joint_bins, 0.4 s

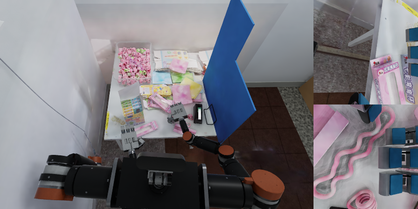R joints 145 -98 -15 41 -33 -44 -73, 556 -107 19, -7 -20 -98, -96 28 1, 7, tips -99 -69 134, -91 -100 128, -54 -95 103, -31 -112 102. L joints -92 -102 -13 69 -90 96 -96, 341 178 67, 9 6 -99, 66 74 11, 90, tips -102 51 143, -127 158 144, -98 174 142, -66 184 140. Camera -85 13 1311, 50 2 -86, 6 -100 2

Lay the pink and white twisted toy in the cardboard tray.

130 134 139 152 136 117 107 11 128 128 128 128 128 128 128 128 128 128 128 128 130 131 128 130 126 127 125 193 128 126 129 124 134 127 124 134 127 124 134 128
